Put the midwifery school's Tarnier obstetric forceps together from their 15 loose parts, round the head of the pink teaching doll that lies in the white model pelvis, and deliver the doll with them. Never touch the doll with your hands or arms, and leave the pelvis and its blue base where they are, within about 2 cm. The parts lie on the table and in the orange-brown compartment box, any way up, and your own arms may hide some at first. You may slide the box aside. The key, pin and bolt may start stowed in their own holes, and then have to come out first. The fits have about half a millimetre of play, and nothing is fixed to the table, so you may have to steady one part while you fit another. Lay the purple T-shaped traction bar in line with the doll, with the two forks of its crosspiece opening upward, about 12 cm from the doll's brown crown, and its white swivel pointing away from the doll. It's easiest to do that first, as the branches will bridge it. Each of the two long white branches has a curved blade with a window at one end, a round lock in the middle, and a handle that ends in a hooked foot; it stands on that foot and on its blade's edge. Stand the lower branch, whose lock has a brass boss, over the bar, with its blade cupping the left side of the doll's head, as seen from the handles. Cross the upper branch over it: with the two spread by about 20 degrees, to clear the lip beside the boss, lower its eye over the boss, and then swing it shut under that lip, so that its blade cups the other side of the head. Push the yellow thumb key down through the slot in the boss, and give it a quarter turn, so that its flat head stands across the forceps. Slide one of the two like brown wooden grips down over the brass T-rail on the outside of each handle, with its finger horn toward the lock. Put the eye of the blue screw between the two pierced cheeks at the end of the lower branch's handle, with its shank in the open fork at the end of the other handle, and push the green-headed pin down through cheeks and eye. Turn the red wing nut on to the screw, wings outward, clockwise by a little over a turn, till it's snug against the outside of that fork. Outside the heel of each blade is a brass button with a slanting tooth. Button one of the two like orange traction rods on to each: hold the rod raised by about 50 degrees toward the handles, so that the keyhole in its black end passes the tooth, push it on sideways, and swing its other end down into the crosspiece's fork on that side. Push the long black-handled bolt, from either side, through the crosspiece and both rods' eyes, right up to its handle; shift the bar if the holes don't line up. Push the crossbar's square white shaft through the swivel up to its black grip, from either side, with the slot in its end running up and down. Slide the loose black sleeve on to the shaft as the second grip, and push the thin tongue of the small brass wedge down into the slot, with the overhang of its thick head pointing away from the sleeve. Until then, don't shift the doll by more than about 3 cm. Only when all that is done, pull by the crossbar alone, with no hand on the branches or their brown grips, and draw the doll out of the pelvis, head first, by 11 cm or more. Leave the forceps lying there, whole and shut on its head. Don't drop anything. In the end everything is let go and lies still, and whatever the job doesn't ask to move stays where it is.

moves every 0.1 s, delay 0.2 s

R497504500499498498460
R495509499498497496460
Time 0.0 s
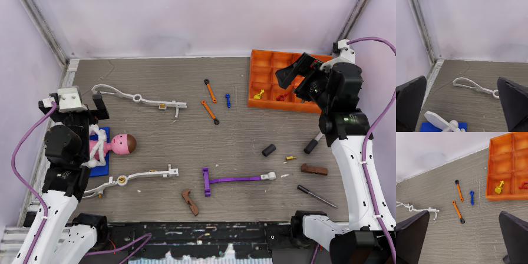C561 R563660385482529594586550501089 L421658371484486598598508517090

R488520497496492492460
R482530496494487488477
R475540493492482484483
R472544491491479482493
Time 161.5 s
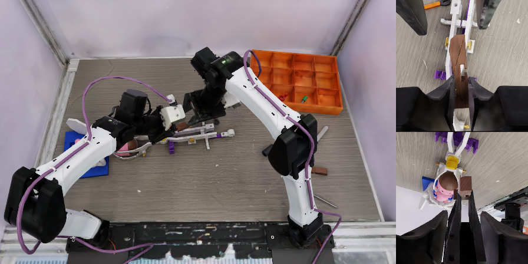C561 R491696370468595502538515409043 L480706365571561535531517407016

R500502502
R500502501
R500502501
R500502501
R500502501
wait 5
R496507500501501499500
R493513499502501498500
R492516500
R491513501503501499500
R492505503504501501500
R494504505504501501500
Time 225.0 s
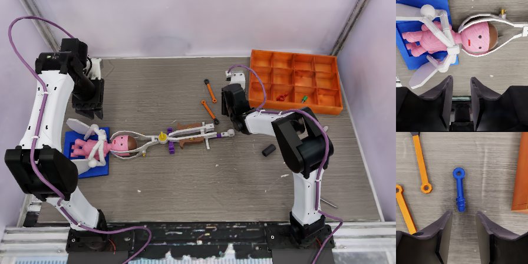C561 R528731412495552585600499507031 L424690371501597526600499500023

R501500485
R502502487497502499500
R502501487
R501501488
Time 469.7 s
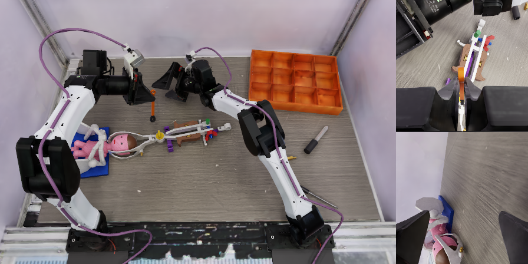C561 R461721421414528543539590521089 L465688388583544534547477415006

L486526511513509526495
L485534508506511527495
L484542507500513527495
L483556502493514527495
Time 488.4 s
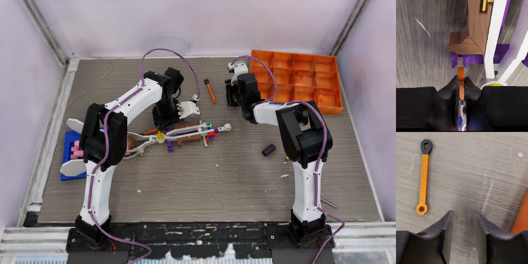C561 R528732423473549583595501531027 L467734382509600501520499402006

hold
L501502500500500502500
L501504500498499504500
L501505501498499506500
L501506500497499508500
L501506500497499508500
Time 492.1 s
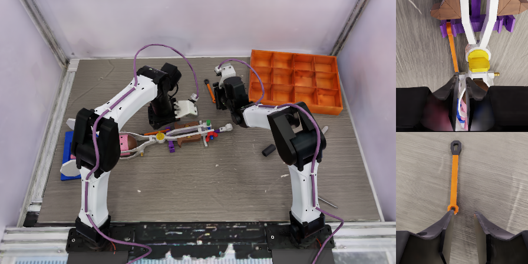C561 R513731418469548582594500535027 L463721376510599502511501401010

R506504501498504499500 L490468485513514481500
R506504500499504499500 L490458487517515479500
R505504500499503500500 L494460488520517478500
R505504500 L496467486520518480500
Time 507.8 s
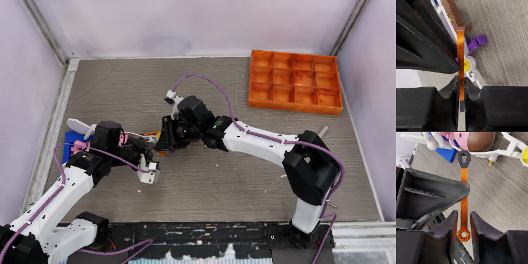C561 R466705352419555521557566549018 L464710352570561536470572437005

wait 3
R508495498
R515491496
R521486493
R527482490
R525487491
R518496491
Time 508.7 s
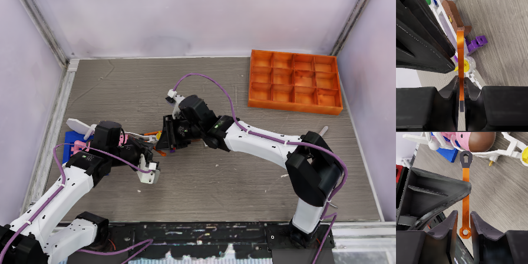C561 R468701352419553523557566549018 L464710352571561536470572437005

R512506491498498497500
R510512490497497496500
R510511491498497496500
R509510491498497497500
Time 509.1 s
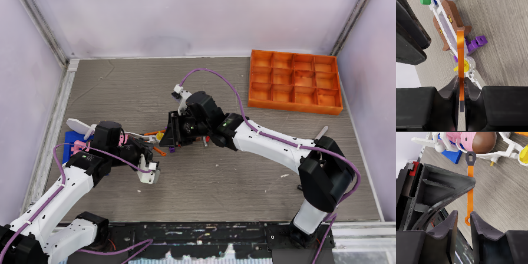C561 R470697352418552524556566550018 L464710352571561536470572437006

R508507493498498497500
R505502496
R503496499
R501495500
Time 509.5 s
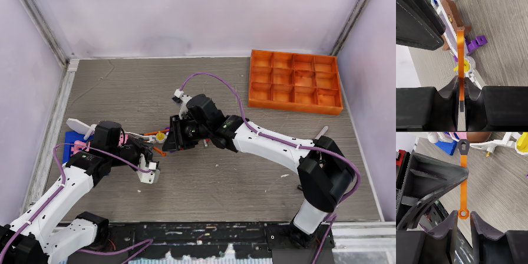C561 R472701350420556521558565549018 L464710352570561536470572437006

R500496501
hold
hold
hold
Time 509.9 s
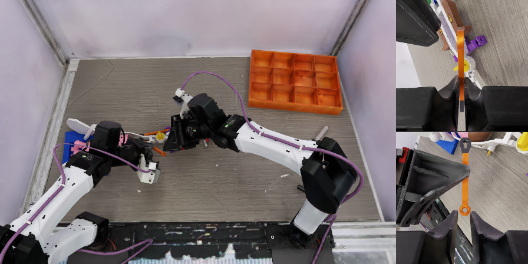C561 R473700350419555521557565550018 L464710352570561536470572437006

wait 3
R499501501500500500540 L501500493
R499501501500500500540 L501499486
R499501501500500500540 L501503474495498499495
R499501500500500500534 L501509464490497498495
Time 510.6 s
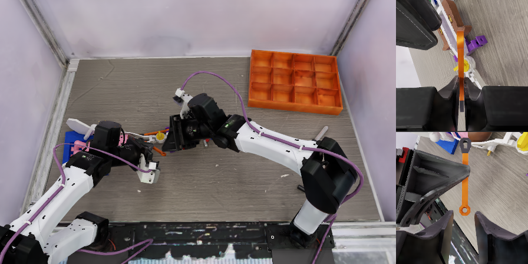C561 R473700350419555521557565550056 L464710352571560537471572437006

R499501500500500500529 L500518471482494497495
R499501500500500500515 L498524484477492496495
L497526498473490494495
L498525505472490492495
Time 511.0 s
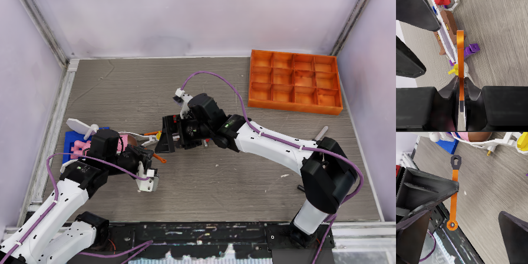C561 R473700350419555521557565550089 L464709344573559535477569431006

L499518509474490489495
L502507512478491487495
L503500515481491485495
L504500517482492485495
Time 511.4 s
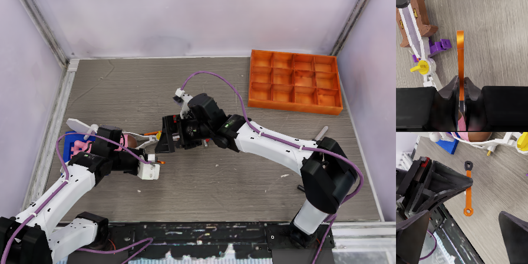C561 R473700350419555521557565550089 L462721345572565524490544411006

L503502517482492484495
L503503516482492484495
L501502516482491483495
L501502516482491483495
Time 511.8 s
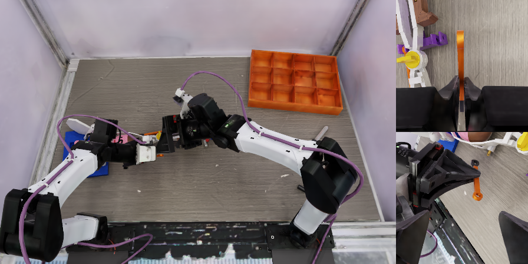C561 R473700350419555521557565550089 L460724350577561519506524403006

L500503519485493485495
L501505521489495487495
L503501516494498490495
L505496510499500493495
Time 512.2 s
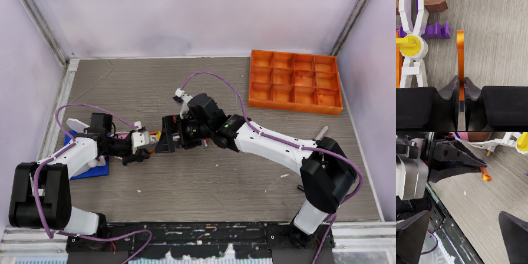C561 R473700350419555521557565550089 L458728355582555517518504402006

R502498500 L505492505501501495495
R505497500 L505493503501501496495
R504498496505496496500 L505493502501501496495
R503499491510493492500 L504493502501501497495
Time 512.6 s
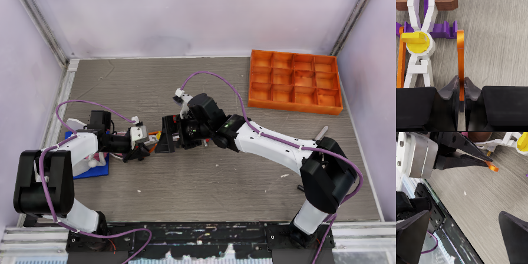C561 R473700350419555521557565550089 L459729357583553517520501402006

R502501487515488489500 L504495502501501497495
R499500485518486486500 L502496502
R498499482520484485500 L502497501
R499500483520483484500
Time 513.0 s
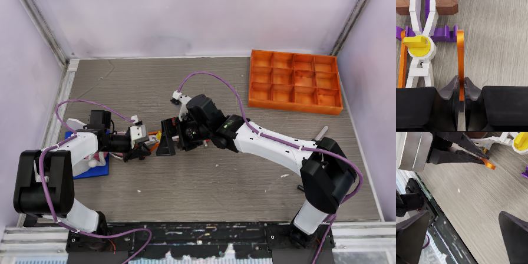C561 R473701348421559520557556560089 L459728357585550517519501402006

R502505484520483483500
R504508486519483482500
R506510486519483482500
R506510486519483482500
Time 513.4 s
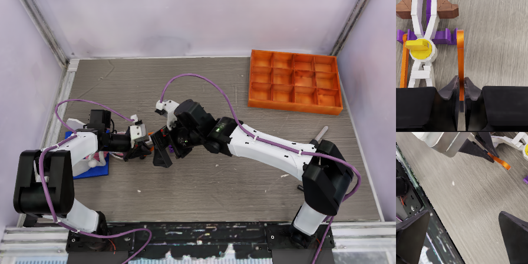C561 R470701342425564518550536578089 L460727357585549517519501402006

R506512486519482483500
R506513487519482483500
R506516488519481483500
R506517489519481483500
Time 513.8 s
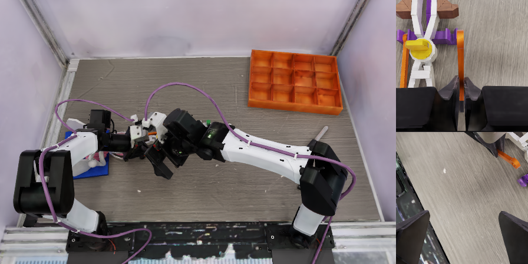C561 R470703337431570517541518590089 L460727357585549517519501402006

R505518490519481484500
R505518490519480484500
R505521490519480485500
R506524490518480484500
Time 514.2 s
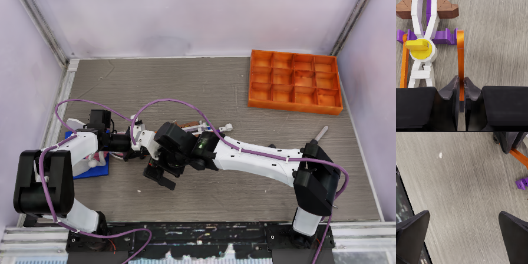C561 R470710333438577517521496598089 L460727357585549517519501402006

R508527489518480484500
R510529489517480483500
R510523493513485487500
R508518495513486489500
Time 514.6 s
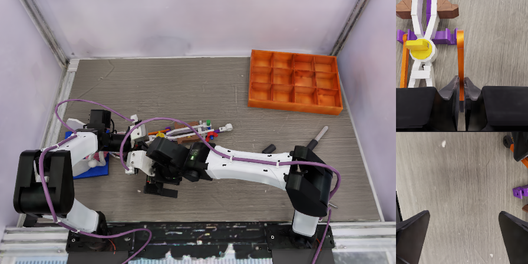C561 R470715329444581517503481598089 L460727357585549517519501402006

R507515496512487490500
R506515495512488490500
R505513495509490492500
R507513495508492492500
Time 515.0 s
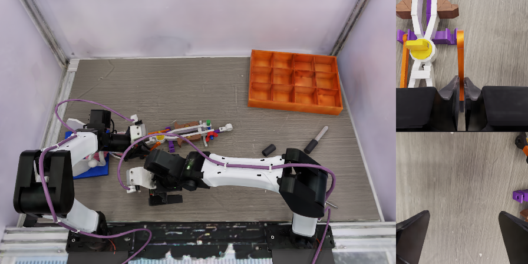C561 R471721327449584519485470594089 L460727357585549517519501402006

R507511496507492493500
R507511496507492493500
R507513494507491492500
R507513494507491492500
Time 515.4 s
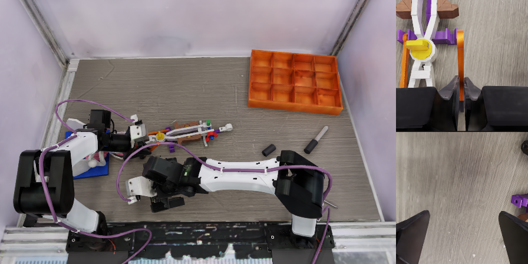C561 R471724326451585520476465591089 L460727357585549517519501402006

R507511495506494493500
R506507497504496494500
R506505499503498496500
R506504499502499496500
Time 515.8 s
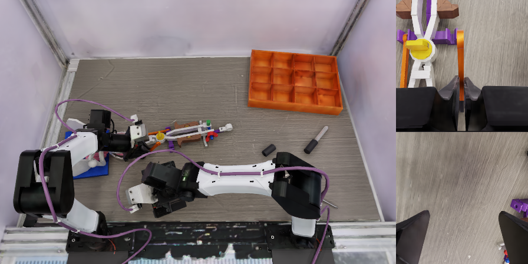C561 R472726324453586520469462587089 L460727357585549517519501402006

R506503499502499497500
R506503499502500497500
R506503498501500497500
R505503498
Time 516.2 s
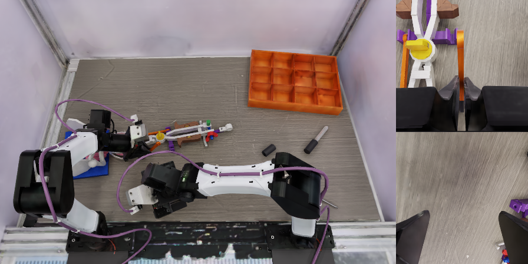C561 R472726325453586521468461586089 L460727357585549517519501402006

R505502498
R505503499
R504502499
R502501499
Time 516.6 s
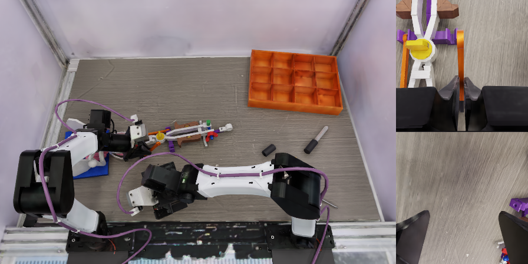C561 R473727324455586522467461586089 L460727357585549517519501402006

hold
hold
hold
hold
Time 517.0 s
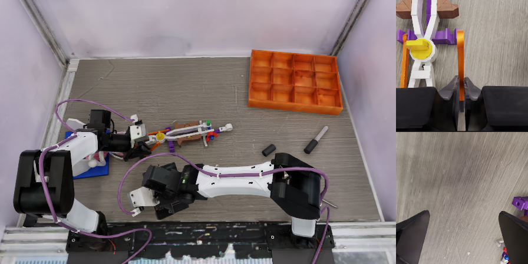C561 R473727324456587522467461586089 L460727357585549517519501402006

L499501502
L499501503
L499501503
L499501503
L499501503
L499500503
L499500503
L499500503
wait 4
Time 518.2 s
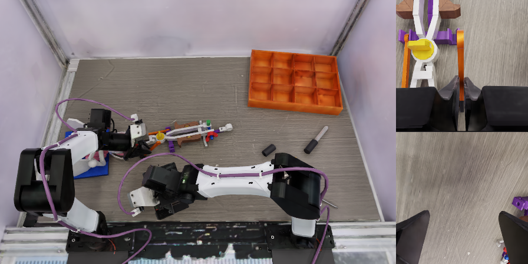C561 R473727324456587522466461586089 L460727358585549517519501402006

L499500501
L498500502
L498500503
L498500504
L499500503
hold
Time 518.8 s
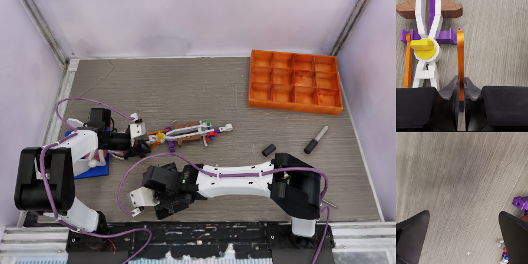C561 R473727324456587522466461586089 L459727359585550517519501402006

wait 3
L499500500
L499500501
hold
hold
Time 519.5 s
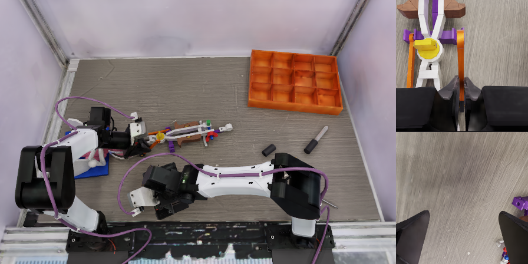C561 R473727324456587522466461586089 L459727360585550517519501402006

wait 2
L500500501
L500500502
L500500503
L499500503
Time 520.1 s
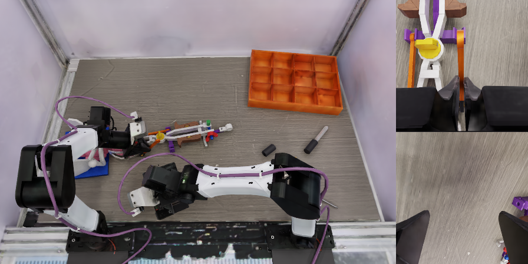C561 R473727324456587522466461586089 L459728360585550517519501402006

L500500502
hold
hold
hold
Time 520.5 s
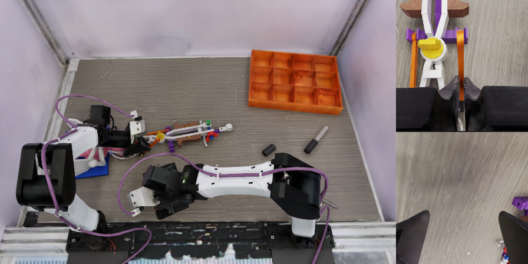C561 R473727324456587522466461586089 L459728361585550517519501402006

L501501500499501502495
L502502500498501505495
L502502501498501507495
L503504500499501509495
L503504501499500511495
L503505501499500511495
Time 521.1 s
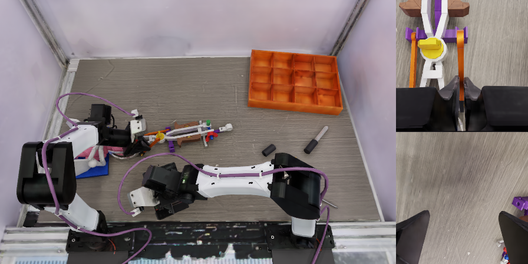C561 R473727324456587522466461586089 L459728361584553515519499402006

L503504502499499512495
L502505501499499512495
L502505501499499512495
L502505501499499511495
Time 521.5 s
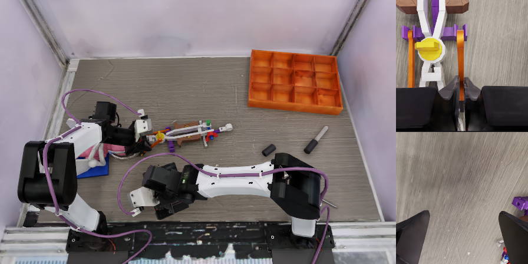C561 R473727324456587522466461586089 L460729361579560514518499402005

L501504501500499509495
L501503501500499506495
L500502501500499504495
L500502501500499504495
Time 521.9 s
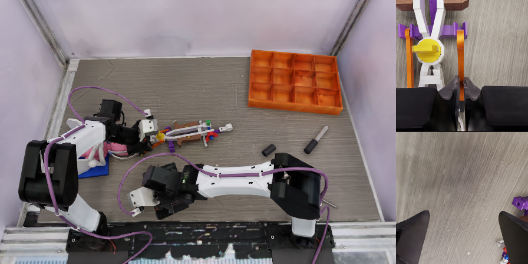C561 R473727324456587522466461586089 L460730361575565513518499402005

L500501501500499504495
L500501501501499504495
L500501501501499503495
L501503501500500506508
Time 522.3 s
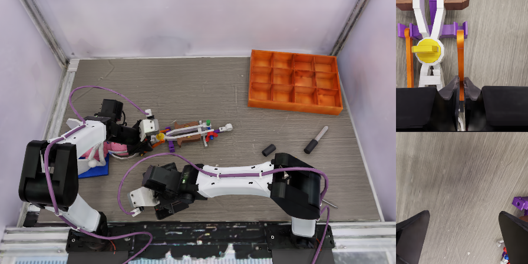C561 R473727324456587522466461586089 L460730361574566513518499402005

L501504501499500510500
L502506501499500513500
L502506501498499514500
L501507501497499514500
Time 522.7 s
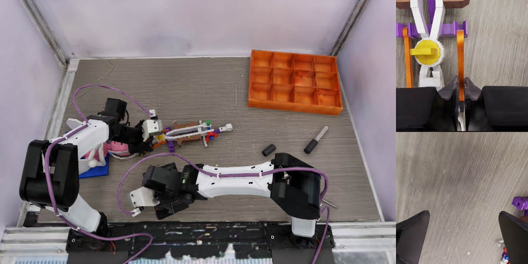C561 R473727324456587522466461586089 L461731361568572512518500402006

L501507501497499514500
L501507501497499514500
L500507501497499514500
L500507501497498515500
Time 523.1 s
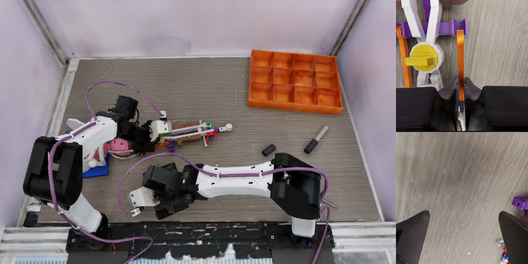C561 R473727324456587522466461586089 L462733361557582510518500402006

L500507501497498515500
L499505501498499510500
L499503501498499506500
L499501501
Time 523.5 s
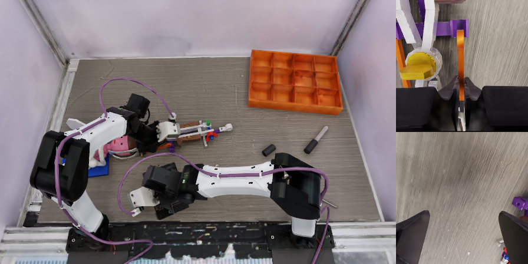C561 R473727324456587522466461586089 L462735361545589508518500402006

hold
hold
hold
hold
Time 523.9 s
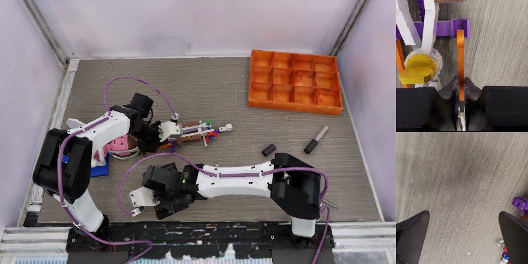C561 R473727324456587522466461586089 L462735361542590507519499402006

hold
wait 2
L500502500500500503500
L501503500499500506500
L501504500498499508500
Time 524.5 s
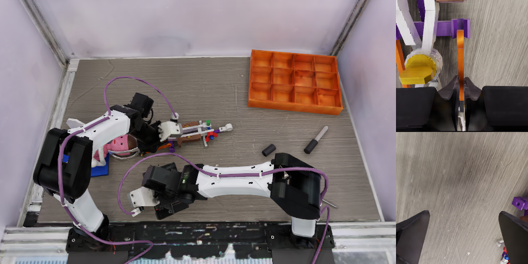C561 R473727324456587522466461586089 L462735361542590507519499402006

L500505500498499509500
L500505500498499509500
L500505500498499509500
L500503500499499507500
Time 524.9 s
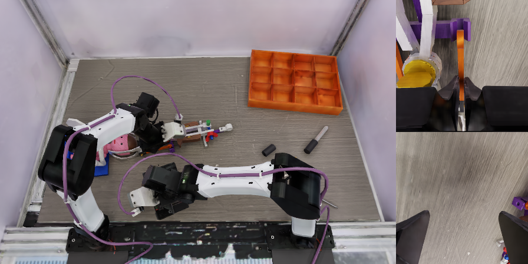C561 R473727324456587522466461586089 L462737361534594505519499402006

L500502500499500504500
hold
hold
hold
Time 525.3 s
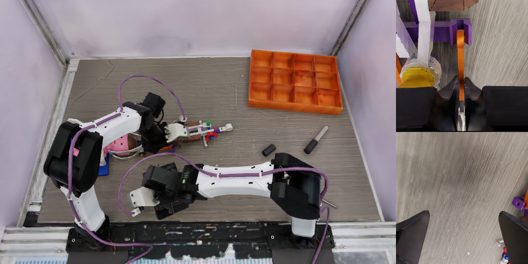C561 R473727324456587522466461586089 L462738361528596504519498402006

hold
R500499500500500500460 L500500500500500500514
R500499500500500500460 L500500500500500500505
R500499500500500500460
